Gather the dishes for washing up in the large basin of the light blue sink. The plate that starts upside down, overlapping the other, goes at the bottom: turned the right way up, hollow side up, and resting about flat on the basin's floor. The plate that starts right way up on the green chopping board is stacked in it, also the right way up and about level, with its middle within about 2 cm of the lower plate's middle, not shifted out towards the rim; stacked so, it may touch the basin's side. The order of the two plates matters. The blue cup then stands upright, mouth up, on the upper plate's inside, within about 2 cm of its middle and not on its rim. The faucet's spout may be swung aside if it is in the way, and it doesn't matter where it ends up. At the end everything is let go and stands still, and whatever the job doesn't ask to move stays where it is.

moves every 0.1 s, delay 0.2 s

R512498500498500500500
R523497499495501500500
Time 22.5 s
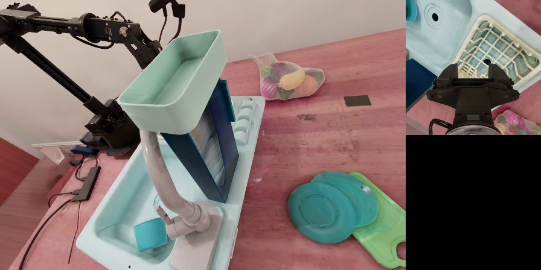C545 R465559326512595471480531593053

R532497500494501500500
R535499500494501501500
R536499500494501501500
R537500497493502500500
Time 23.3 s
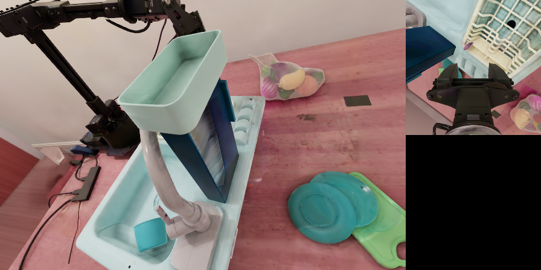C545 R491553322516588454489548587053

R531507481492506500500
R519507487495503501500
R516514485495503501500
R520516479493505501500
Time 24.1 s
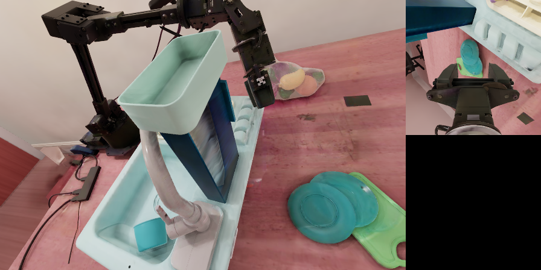C545 R512558310512577437498564577053

R511535476494505504500
R508537476493505504500
R506535478494504503500
R503526485497503502500
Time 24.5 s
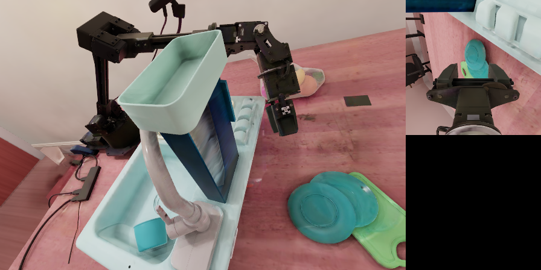C545 R517567302506572431501570572053

R501521487497503502500
R501519487495503502500
R500519488495503502500
R499519489497503502500
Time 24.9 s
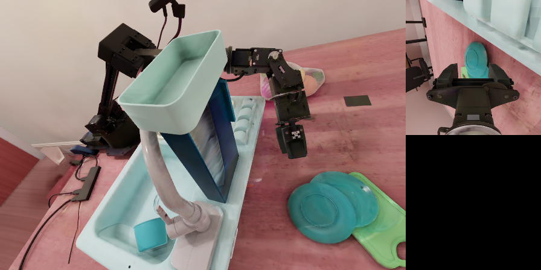C545 R519575296501567426502574567053

R499516491498502502500
R499511493498502501500
R498509494
R499510494
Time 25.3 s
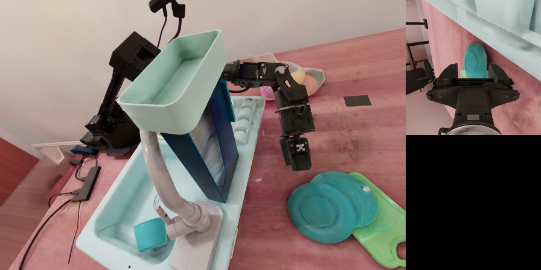C545 R519581293499564423503577564053

R500511493500500501500
R499512493
R499511493
R499508495
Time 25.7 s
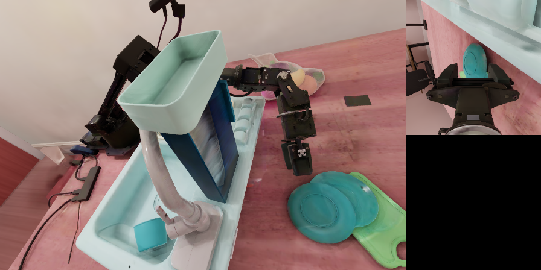C545 R519583291497564423503577564053

R499506497
R498505497
R498505497
R499505498
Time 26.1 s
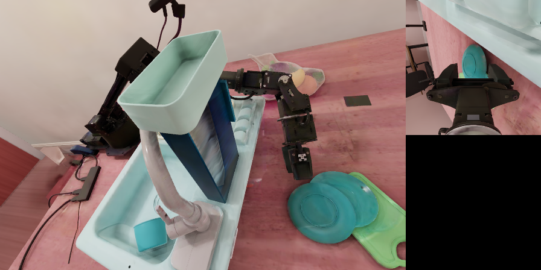C545 R519583291497564423504577564053

R499505498
R499504498
R499503499
hold
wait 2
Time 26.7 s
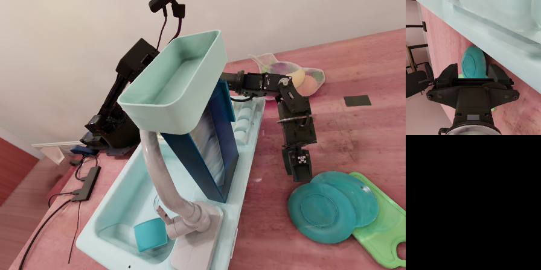C545 R519584290497564423503577564053

R501507496
R502512492
R500511492
R499508493
R500505494
R500504493
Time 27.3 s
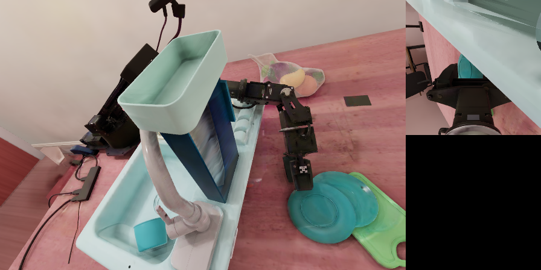C545 R519588288496564423503577564053

R500504492
R500502492
R499503492
R498503491
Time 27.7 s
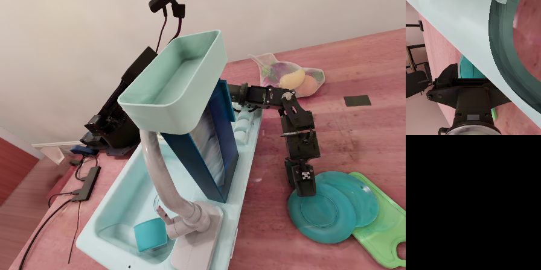C545 R520589286497564423503577564053

R497503489
R497503491
R497503493
R496504494
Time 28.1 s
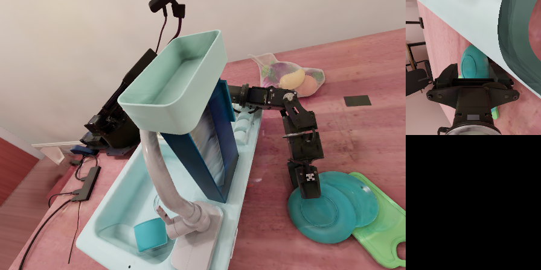C545 R521588285499563423503577563053

R495504494
R496505496
R496504496
R496504496
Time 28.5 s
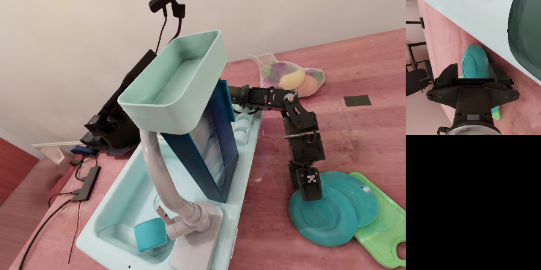C545 R521588284499563422503578563053

R497503497
R498502498
R498502498
R498502498
R499502499
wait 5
R499503499502500500500
R499505499
R500505498
R500505496
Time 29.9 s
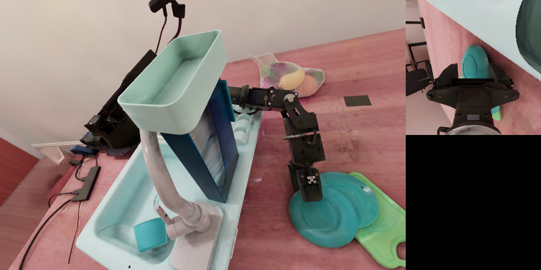C545 R521588283499563422503578563053

R499505495
R498505495
R498505496
R499506499
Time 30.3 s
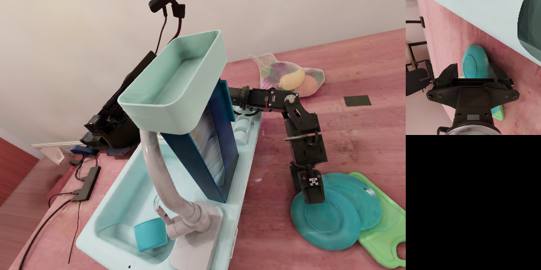C545 R521588282500563423504577563053

R501505504
R502505505
R502506505
R502505505
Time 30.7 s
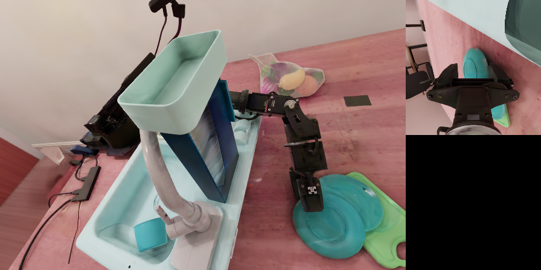C545 R520588279499564423506577564053

R501504504
R501504504
R502503503
R501502503
R502495502504497501500
R503487501507494501500
R503490498507494499500
R502491495506495497500
R501492494504498497500
R501493494501500497500
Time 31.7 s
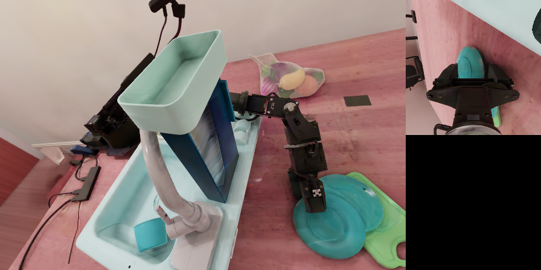C545 R521590280503570429495571570053

R501492496
R501491497
R501491497
R501491496
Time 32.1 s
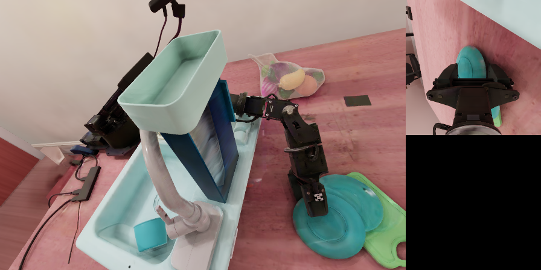C545 R521590279504571429495571570053

R501491497
R501492497
R501493498
R501494499
R501494499
R501495500
R501496501
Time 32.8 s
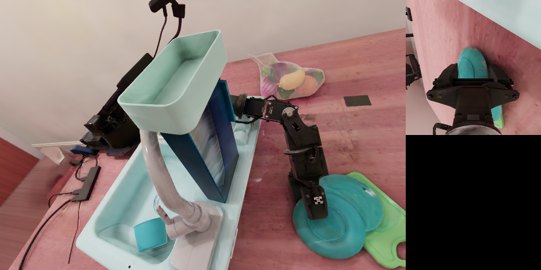C545 R520590278504571430496570571053

R502496502
R502497502
R501497501
R501498501
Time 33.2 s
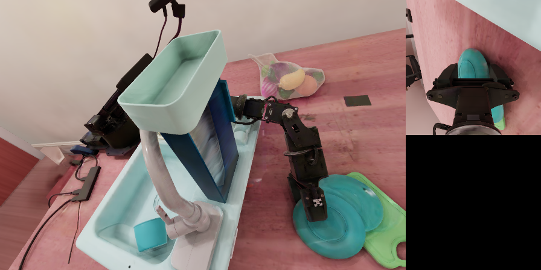C545 R520590278503571430496570571053

R499490493492501500460
R498480486485502500460
R500475484482500499461
R503476486482498499479
R505480489485497499491
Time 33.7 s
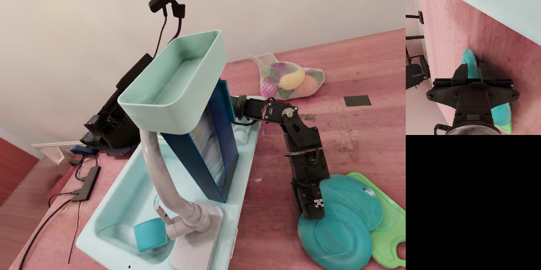C545 R519587274503563422497578563015

R507485492488495499494
R507489497493495499495
R505492500497497499500
R503490501
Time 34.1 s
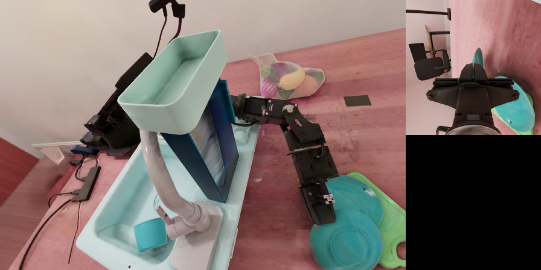C545 R521580270506547412496588547005

R502484501
R503475503
R503468505
R503476504
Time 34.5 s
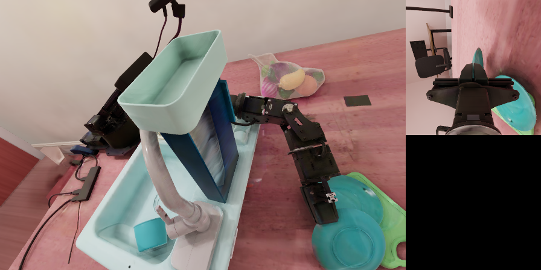C545 R521578270508546412494589546004

R502486501
R502494502
R502495502
R502495502
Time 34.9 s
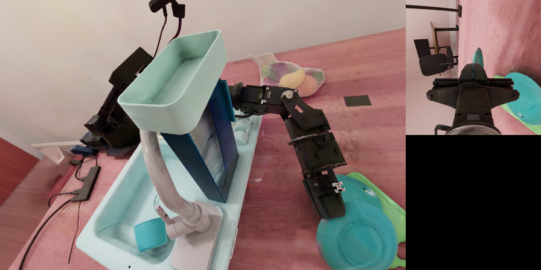C545 R521572269508544411494590544004

R501496502
R501498502
R501498502
R501498502
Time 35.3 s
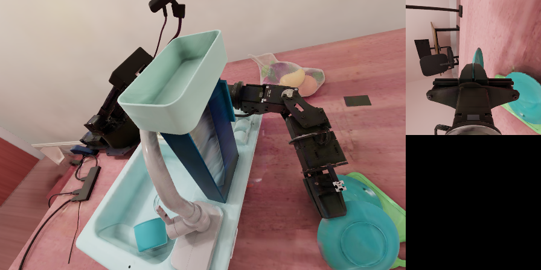C545 R522571269508544411495590544004

R501498501
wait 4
R498495510503500501496
R497490520506500501496
R495478536509499500496
R494472548512497500496
R493472544510497499496
R493475536508497498496
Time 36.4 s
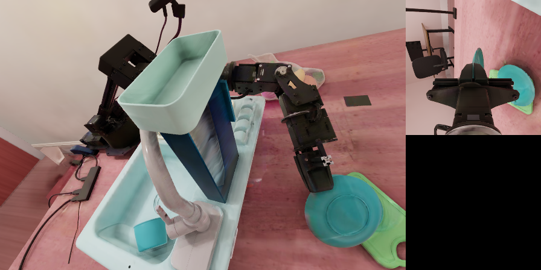C545 R520564282508555417494583555004

R492482532508498499496
R494490519505499500496
R492489520505498499496
R489488526508497499496
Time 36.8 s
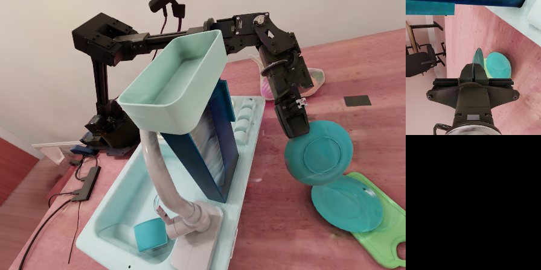C545 R518556294512563423495578562004

R487483529508497499496
R492486521505498499496
R489489520505498499496
R483490524507498500496
